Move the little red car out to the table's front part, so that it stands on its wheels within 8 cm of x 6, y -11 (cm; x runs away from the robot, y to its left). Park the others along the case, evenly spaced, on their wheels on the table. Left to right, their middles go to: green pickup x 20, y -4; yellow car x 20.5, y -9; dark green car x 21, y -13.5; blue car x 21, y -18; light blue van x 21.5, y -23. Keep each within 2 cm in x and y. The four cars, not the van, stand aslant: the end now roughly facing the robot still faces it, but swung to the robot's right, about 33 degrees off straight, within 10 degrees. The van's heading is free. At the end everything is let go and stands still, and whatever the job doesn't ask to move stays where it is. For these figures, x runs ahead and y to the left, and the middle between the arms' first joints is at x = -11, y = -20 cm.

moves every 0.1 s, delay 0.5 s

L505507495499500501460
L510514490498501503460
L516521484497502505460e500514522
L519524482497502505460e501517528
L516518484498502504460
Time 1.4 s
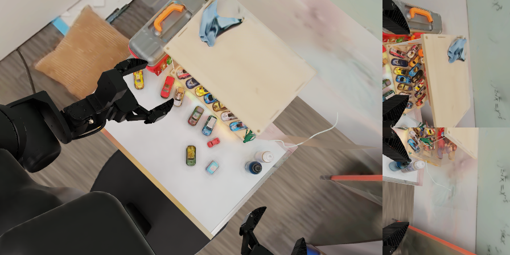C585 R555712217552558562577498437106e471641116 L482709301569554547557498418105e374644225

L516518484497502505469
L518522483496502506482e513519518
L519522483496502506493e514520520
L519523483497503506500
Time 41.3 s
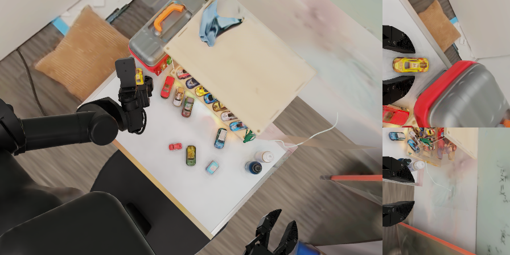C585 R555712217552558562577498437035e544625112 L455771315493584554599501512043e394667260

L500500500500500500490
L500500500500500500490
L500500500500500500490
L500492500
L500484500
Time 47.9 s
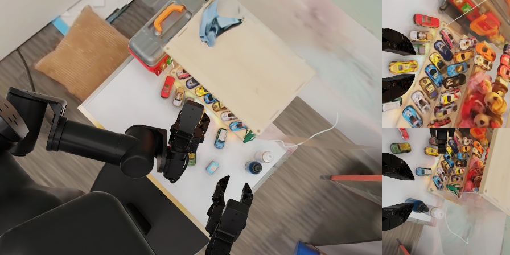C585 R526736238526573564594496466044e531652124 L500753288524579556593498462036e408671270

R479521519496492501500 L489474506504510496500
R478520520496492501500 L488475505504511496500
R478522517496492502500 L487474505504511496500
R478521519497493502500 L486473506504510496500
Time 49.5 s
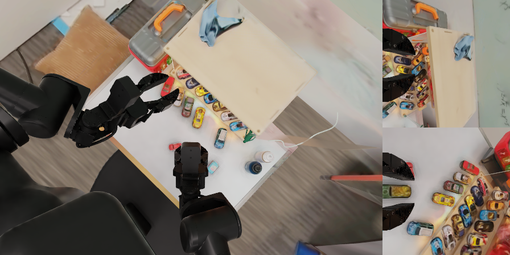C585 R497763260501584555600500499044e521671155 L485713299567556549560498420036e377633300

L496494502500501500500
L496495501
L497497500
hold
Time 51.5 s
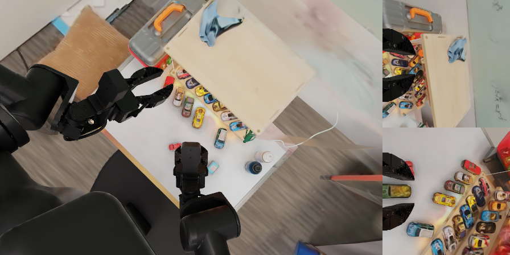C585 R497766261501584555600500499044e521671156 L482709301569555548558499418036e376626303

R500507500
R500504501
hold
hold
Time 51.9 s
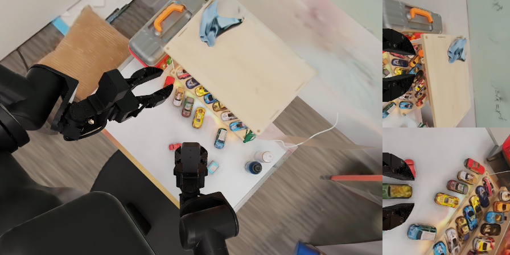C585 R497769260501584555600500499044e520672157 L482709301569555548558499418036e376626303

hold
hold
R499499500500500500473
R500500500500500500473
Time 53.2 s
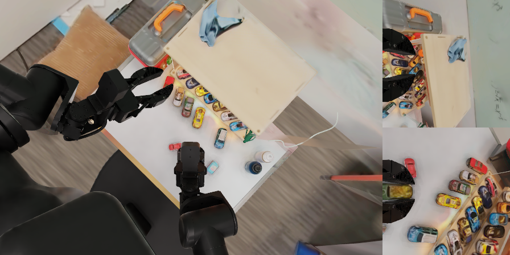C585 R497771260501584554600500499028e520672158 L482709301569555548558499418036e376626303

hold
hold
hold
hold
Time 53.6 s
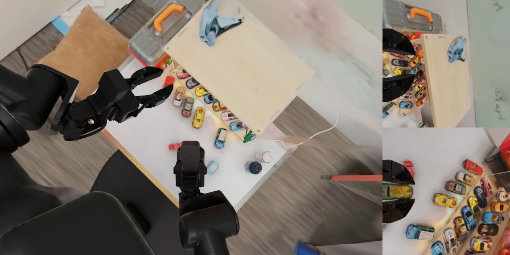C585 R497767261501584554600500499028e520672157 L482709301569555548558499418036e376626303

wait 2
R507500509502502500490
R514499518503504500490
R520498526504506499490
R522497531505508499490
R521498527504508499490
R519499524504507499490
R517499522503506500490
R515500518503505500490
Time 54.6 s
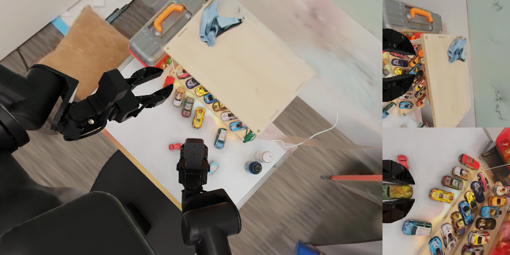C585 R501767266504582557600500494028e520672159 L482709301569555548558499418036e376626303

R513499516503504499490
R509502511501503500490
R507502510501502500490
R506502509502502500490
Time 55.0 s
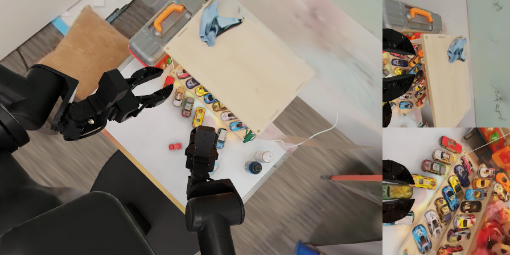C585 R510766277511578561598500483028e518673165 L482709301569555548558499418036e376626303

R503502506
R501504503e506499506
R501505502e507499507
R501507501
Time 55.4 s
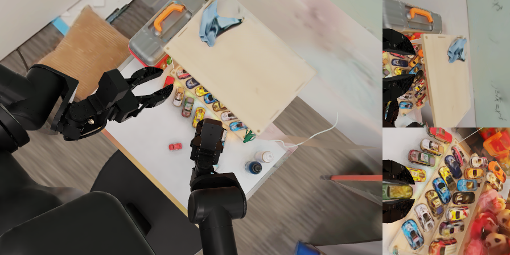C585 R513766281514577562598500479028e517674168 L482709301569555548558499418036e376626303

R500508500
R498504501
hold
hold
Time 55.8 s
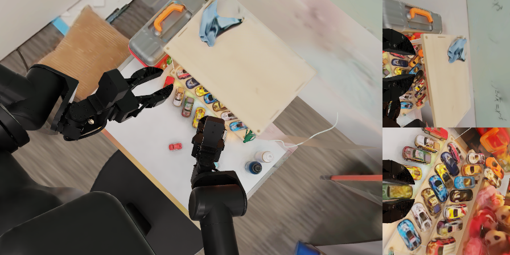C585 R514768283514576563597501478028e517674170 L482709301569555548558499418036e376626303

hold
hold
hold
hold
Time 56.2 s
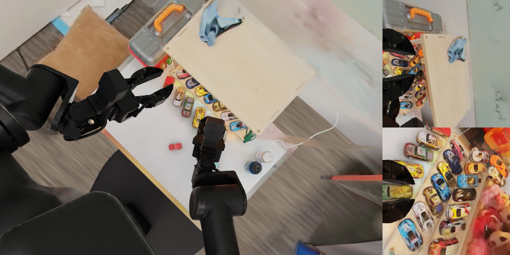C585 R514770282514577563597500477028e518674171 L482709301569555548558499418036e376626303

hold
hold
R500500500500500500514
R500500500500500500510
R500500500500500500508
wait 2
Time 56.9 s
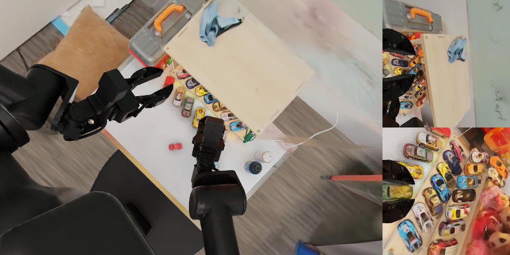C585 R514770282514577563598500478028e518674172 L482709301569555548558499418036e376626303

hold
hold
R500490500
R500481500
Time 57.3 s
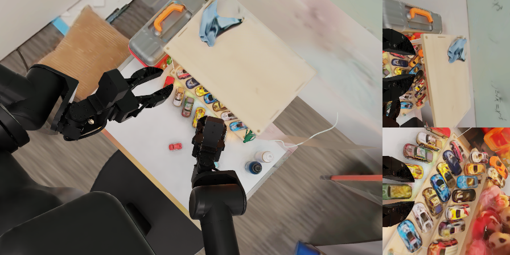C585 R514770282514576563598500478037e518674171 L482709301569555548558499418036e376626303

R501479500500502500500
R502482497499504500500
R501488489499506501500
R502492483499507501500
R502497471497511501500
R502497465497514502500
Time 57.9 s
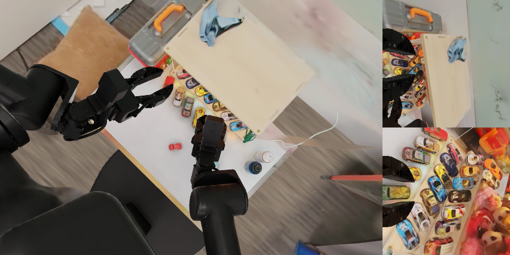C585 R514764283515577562597500477037e519673169 L482709301569555548558499418036e376626303

R499500473498510502500e495499482
R501501473497510502500e495498483
R502500468497513501500
R500501476498510501500
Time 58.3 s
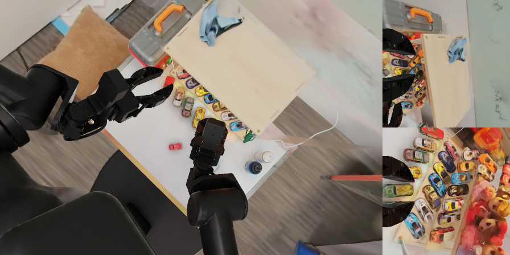C585 R515760276521578559594500466037e517673164 L482709301569555548558499418036e376626303

R499504477498508502500
R503502478498509501500
R501504476497509501500
R500503481498507501500
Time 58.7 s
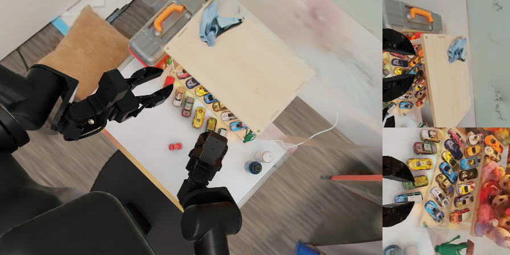C585 R516760264530580552587500450037e513673156 L482709301569555548558499418036e376626303

R501502486499505501500
R501503488499504501500
R502503489
R501503490499502500500
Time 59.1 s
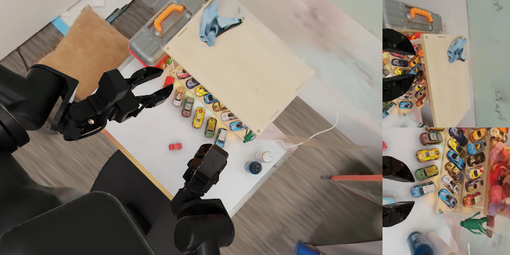C585 R516761256534583545580500440037e509672151 L482709301569555548558499418036e376626303

R502502491
R501502491500502500500e504498496
R502502491500503500500
R500502494
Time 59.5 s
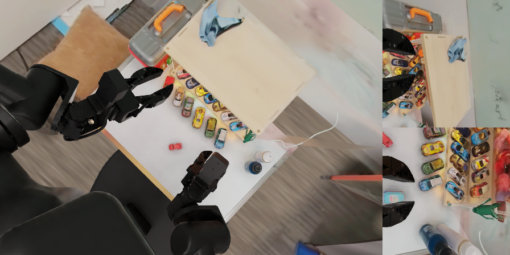C585 R516762251535583542577500436037e507672148 L482709301569555548558499418036e376626303

R500501497
R500501497
R501501497
hold
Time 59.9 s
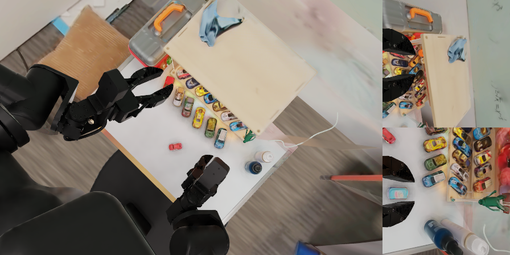C585 R516763248536583541575500434037e507671146 L482709301569555548558499418036e376626303

hold
hold
hold
R500506501500500500506
R500511501500500500506
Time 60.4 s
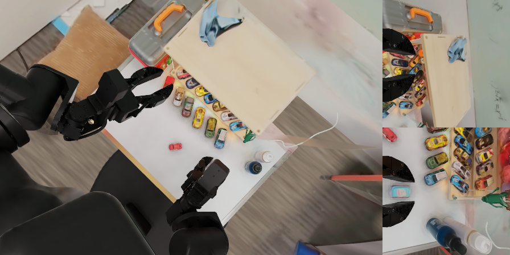C585 R516763247536584541575500434037e507671146 L482709301569555548558499418036e376626303

R499510501
R499508501
R499507501
R499508501
R498508502
R498507501
